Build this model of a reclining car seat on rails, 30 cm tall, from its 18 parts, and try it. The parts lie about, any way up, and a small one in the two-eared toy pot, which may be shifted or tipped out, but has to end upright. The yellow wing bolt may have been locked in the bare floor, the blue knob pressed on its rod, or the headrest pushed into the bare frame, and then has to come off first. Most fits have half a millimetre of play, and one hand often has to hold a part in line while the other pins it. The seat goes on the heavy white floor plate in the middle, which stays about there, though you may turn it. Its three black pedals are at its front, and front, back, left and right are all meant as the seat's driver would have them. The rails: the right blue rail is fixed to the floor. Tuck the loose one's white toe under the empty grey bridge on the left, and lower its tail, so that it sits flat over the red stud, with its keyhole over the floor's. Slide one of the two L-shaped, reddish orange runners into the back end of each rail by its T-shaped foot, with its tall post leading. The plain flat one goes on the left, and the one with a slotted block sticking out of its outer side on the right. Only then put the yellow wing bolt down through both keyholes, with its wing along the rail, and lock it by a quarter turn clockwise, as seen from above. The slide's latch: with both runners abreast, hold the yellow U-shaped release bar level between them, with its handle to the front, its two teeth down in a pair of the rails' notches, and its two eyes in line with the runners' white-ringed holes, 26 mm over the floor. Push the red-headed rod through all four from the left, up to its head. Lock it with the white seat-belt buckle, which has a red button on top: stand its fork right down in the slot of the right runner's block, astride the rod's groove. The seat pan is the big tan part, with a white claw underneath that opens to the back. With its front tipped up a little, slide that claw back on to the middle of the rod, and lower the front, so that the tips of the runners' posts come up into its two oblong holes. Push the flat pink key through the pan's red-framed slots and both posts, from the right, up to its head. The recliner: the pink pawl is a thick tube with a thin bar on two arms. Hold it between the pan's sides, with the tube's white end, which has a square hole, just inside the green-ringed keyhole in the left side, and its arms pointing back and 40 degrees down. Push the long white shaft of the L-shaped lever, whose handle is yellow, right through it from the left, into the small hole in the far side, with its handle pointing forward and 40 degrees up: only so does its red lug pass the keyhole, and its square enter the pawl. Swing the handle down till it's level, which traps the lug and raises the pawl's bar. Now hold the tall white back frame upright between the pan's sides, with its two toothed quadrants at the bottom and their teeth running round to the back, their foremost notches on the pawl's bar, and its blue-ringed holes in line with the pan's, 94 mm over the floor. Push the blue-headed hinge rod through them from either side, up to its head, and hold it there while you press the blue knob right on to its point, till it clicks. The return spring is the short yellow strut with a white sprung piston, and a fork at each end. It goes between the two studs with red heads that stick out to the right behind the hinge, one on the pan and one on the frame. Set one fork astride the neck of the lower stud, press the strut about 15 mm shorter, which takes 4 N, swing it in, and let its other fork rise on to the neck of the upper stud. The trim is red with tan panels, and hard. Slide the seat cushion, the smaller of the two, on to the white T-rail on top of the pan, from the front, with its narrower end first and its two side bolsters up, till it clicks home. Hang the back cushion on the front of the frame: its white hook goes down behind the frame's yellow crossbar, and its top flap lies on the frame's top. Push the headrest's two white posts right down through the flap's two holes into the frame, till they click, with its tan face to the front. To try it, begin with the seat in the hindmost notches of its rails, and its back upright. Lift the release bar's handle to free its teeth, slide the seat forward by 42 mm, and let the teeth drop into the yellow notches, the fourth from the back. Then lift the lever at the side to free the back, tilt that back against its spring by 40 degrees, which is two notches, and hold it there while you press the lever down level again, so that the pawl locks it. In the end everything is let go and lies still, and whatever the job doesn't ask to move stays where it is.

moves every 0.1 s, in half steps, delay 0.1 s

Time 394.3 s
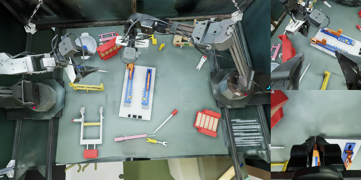C575 R491704353493597476599504486000 L458658325577556531540496409063

R522484497499500492500
R526470500499500492500
R536460504502508492500
R546458509505514490500
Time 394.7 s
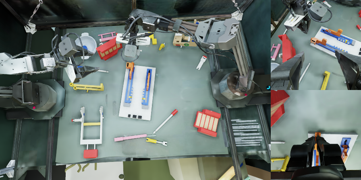C575 R493696352493597476599504485000 L458658325577556531540496409063

R570466508507526486500
R588476509507534482500
R592486508509536483500
R594494506509536483500
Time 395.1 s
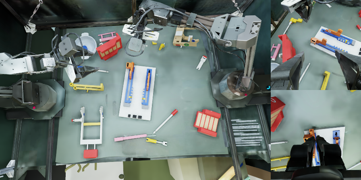C575 R504685354492598483594502466000 L458658325577556531540496409063

R574508505507526484500
R576512503505526486500
R582512499505530486500
R574514501505526486500
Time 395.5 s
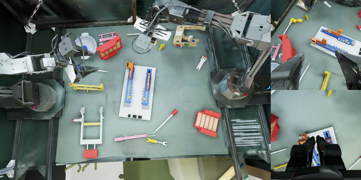C575 R516679355492599489586502449000 L458658325577556531540496409063

R578520499505526486500
R588522496507530484500
R578524495505526486500
R580526495505524486500
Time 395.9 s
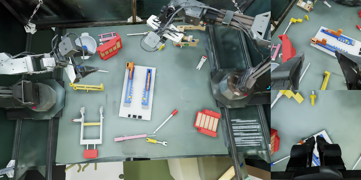C575 R527676354492600495575503434000 L458658325577556531540496409063

R587532493505528486500
R581532493505526486500
R574534495505522486500
R567538492503518486500
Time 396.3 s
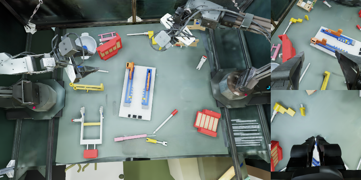C575 R539674353492600501564506423000 L458658325577556531540496409063

R559540494501516488500
R552540495501514488500
R544540497501512486500
R534540498499508486500
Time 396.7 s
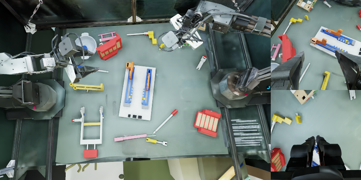C575 R546674352492600504556508418000 L458658325577556531540496409063

R530542496499506486500
R532542498499506488500
R532542498499506488500
R532542498497506486500
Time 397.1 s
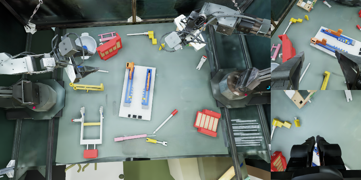C575 R549674351492599506553510416000 L458658325577556531540496409063

R530542498497506486500
R526542498497504486500
R522540497497502486500
R516540499497500488500
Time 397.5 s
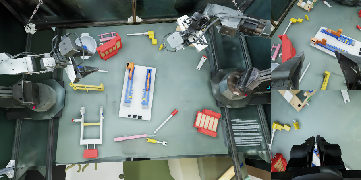C575 R551674351492599507551510414000 L458658325577556531540496409063

R514540499497500488500
R514540501497500486500
R516540499495500486500
R514540499497500486500
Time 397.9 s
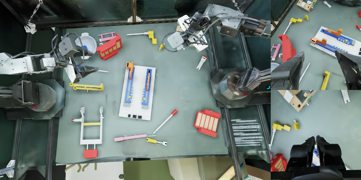C575 R551674351492599507550510414000 L458658325577556531540496409063

R514540499497500486500
R514540499497500486500
R514540499495500486500
R514540499495500488500
R512540499495498488500
R514540499495498488500
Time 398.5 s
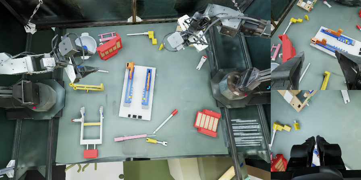C575 R551674351492599507550510414000 L458658325577556531540496409063

R514540499497498486500
R514540499497498486500
R500500500500500500500
hold
R500510500
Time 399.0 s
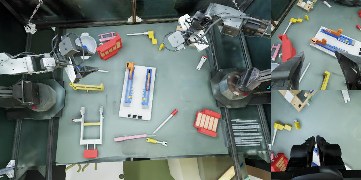C575 R550671351488599508549513414000 L458658325577556531540496409063

R504526502497500492500
R506532502497500490500
R506532502497500490500
R506532502497498488500
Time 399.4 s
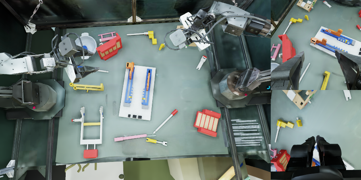C575 R550671351487599508549514414000 L458658325577556531540496409063

R506532502497498488500
R506532504497500488500
R504534502497500490500
R504534502497498490500
R506534504497498488500
R506534502497498488500
R506534504499500488500
R505558508495500486500
R509604513491502477500
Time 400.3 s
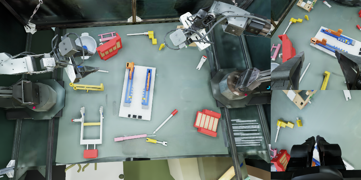C575 R550670351487599509549514414000 L458658325577556531540496409063

R515626511490502473500
R518602507491502477500
R518570501493500482500
R518552499493498484500
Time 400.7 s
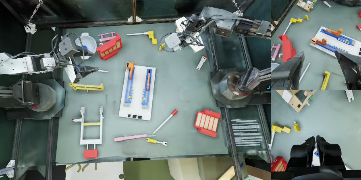C575 R549680353491599507548510413000 L458658325577556531540496409063

R518550497493498484500
R518546497495500486500
R516546495495498486500
R516546495495498486500
R516544495495498486500
R518544495495498486500
R518544495495498484500
R516544495495498486500
R516544497495498486500
R516544497495498486500
R518544495495498486500
R516544495495498486500
R516544495495498486500
R500500500500500500500
hold
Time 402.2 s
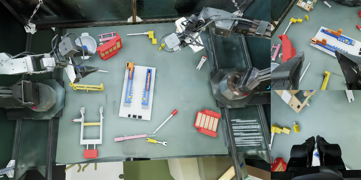C575 R550680353491599507548510413000 L458658325577556531540496409063

R502508500
R506526500497500492500
R508532500497500490500
R508532502497500490500
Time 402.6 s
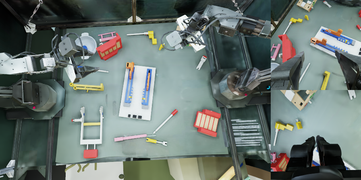C575 R549677353487599508547513413000 L458658325577556531540496409063

R508532502497498490500
R508532502497500490540
R508532500497500490540
R508532502497498490540
R508532502497498490532
R508532502499498490518
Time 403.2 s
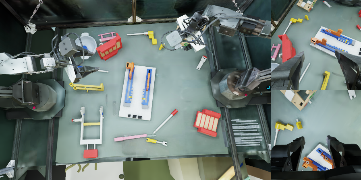C575 R549677353487599507547513413055 L458658325577556531540496409063

R508534500497498488507
R508532500497498488500
R508534500497498488500
R508534502497500490500
R506532500497498490500
R508534500497498488500
R508534500497498488500
R506534500497498490500
R506534502499498490500
R508534500497498488500
R508534500497498488500
R508534500497498488500
R508534500497498488500
R508534502497498488500
R506534502497498490500
R508536500497498488500
R508536500497498488500
R508536500497498488500
R508536500497498488500
R508536500497498488500
R506534500497498490500
R508536500497498488500
R508536500497498488500
R508536500497498488500
R508536500497498488500
R508536500497498488500
R508536500497498488500
R508534500497498490500
R508534500497498490500
R508536500497498488500
R508534500497498488500
R508536500497498488500
R508536500497498488500
R508536500497498488500
R508536500497498488500
R508536500497498488500
R508536500497498488500
R508536500497498488500
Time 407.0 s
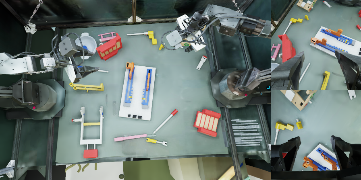C575 R549677353488599508547513413061 L458658325577556531540496409063

R508530500497498490500
R506522498498500494500
R506514496
R506512496
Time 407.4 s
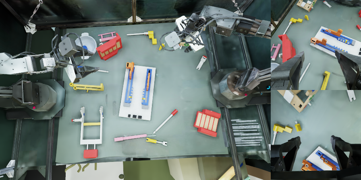C575 R549679354490599507548511413061 L458658325577556531540496409063

R504510496
R504510496
R504510496
R504510496
R504510496
R504510496
R504510496
R504510496
R504510496
R502510496
R504510496
R504510496
R502506498
